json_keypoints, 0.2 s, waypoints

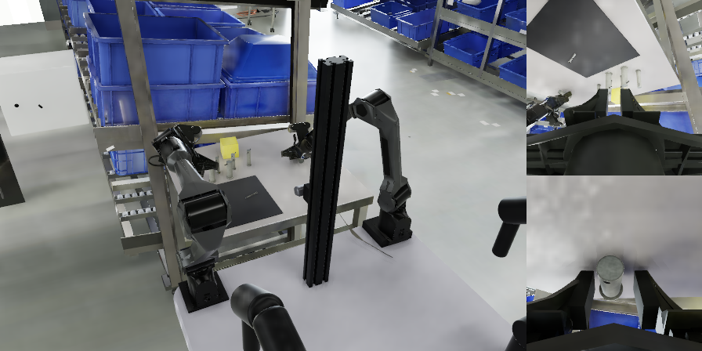R 425 -194 16, 71 -7 -70, 11 99 0, 36. L 228 232 179, 52 -38 -76, 58 81 0, 15. Camera -811 448 870, 77 -31 -56, -38 -93 0
{"right": {"points": [339.8, -185.4, 100.6, 421.9, -222.3, 16.3, 427.9, -166.1, 16.5]}, "left": {"points": [165.0, 277.1, 270.8, 238.0, 246.2, 179.0, 217.6, 217.6, 179.1]}}

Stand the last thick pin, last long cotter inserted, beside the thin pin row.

{"right": {"points": [339.9, -185.6, 100.7, 421.9, -223.0, 16.5, 428.1, -166.1, 16.6]}, "left": {"points": [165.1, 277.1, 270.6, 238.4, 246.5, 178.9, 217.5, 217.1, 179.1]}}
